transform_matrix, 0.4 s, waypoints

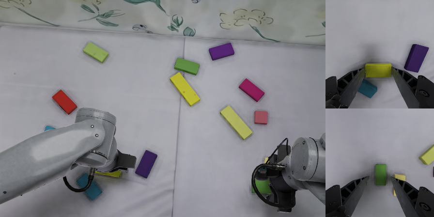R 313 -251 45, 0 18 -98, 100 -1 0, 51. L 329 122 14, 0 0 -100, -10 -99 0, 58. Camera 112 -24 1097, 33 2 -94, 8 -100 0
right matrix: 0.006 1.000 0.002 0.313 0.984 -0.006 0.176 -0.251 0.176 0.001 -0.984 0.045; gripper: 0.051
left matrix: 0.995 -0.101 -0.003 0.329 -0.101 -0.995 -0.001 0.122 -0.003 0.001 -1.000 0.014; gripper: 0.058

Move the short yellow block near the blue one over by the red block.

right matrix: 0.005 1.000 0.001 0.313 0.984 -0.005 0.176 -0.251 0.176 0.000 -0.984 0.045; gripper: 0.050
left matrix: 0.971 -0.239 0.002 0.382 -0.239 -0.971 -0.001 0.132 0.002 0.001 -1.000 0.049; gripper: 0.016
